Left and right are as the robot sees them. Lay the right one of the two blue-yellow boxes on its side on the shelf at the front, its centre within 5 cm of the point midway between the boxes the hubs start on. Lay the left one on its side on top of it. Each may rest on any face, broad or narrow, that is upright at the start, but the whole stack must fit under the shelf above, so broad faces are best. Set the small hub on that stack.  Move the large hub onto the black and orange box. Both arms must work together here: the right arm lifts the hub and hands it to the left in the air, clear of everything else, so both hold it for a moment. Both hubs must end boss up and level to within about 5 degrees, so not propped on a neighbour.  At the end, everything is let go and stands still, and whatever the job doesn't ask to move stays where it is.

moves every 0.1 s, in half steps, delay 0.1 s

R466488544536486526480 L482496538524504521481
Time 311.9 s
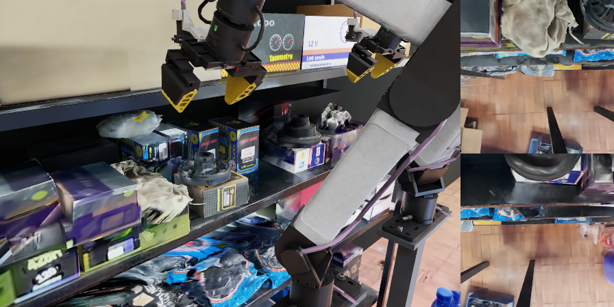C520 R585532477471589535575499566094 L492531394468588535575501566094

R433476590571470550480 L465492576546508541481
R428492602587468567488 L476504602567516554490
R431494599593468572500 L485500616579520562500
R443500586588472570500 L500506615583524560500
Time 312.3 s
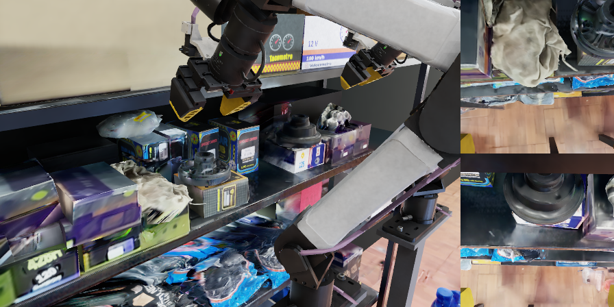C520 R580539486453572551572499569075 L492538402459576550579502561076

R449498575582472565500 L505504612586526557500
R457488566574476558500 L507500603587526553500
R464482556568478553500 L513496597585526549500
R469474544564480546500 L515482586582524543500
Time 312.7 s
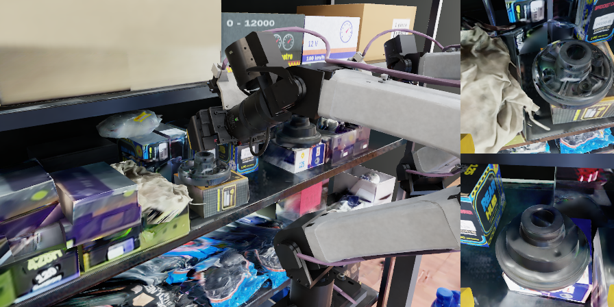C520 R575552496432539563567498574075 L496553416455546577587502550076

R475470537559482542500 L519468575579522541500
R482508529536488532500 L516502557555518525500
R490548523514494523500 L517542542532516512500
R495530514508496515500 L509524526519510506500
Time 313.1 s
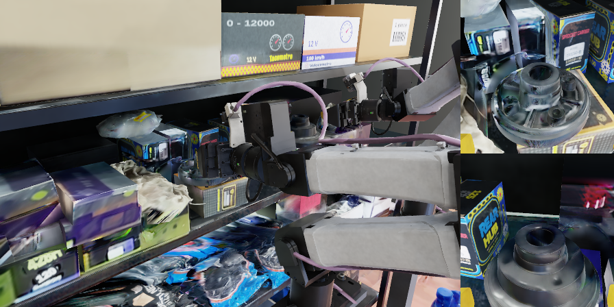C520 R571563502423518562563502578075 L500567427462522590592500539076

R498496509512498511500 L504490517517506507500
R499456504520498507500 L501448514522504511500
R500460503517498505500 L502448510520504510500
R500474500510498504500 L503462508516504506500
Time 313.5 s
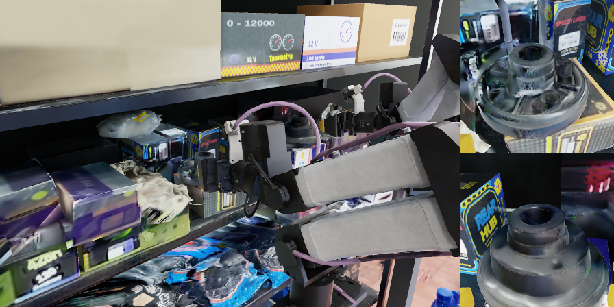C520 R571566503423515562563503578075 L500570428463520591592500538076

R500482500507498504500 L505474507510504504500
R500486500 L503480505509502502500
R500492500 L503488503
L501494501
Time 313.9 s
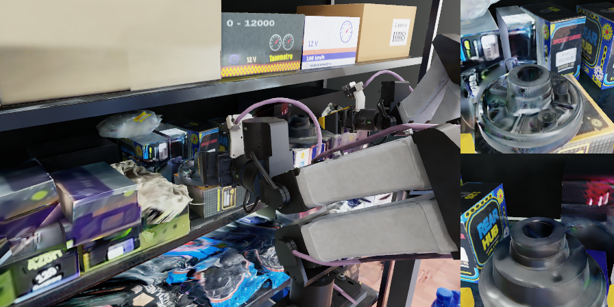C520 R571563503422511562562501578075 L500566429464514592593500537076

hold
hold
hold
hold
